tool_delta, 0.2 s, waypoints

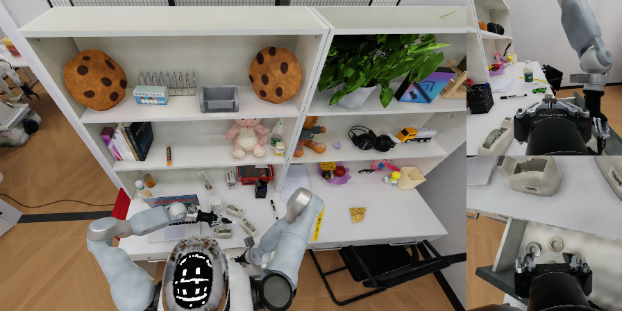R 28 1335 354, -41 90 13, 88 35 33, 67. L 5 1128 496, 96 26 -8, -8 0 -100, 3. Camera 1288, 1 75 66, 100 -2 0

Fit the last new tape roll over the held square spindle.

R500476513493488468502 L499500500500500500497
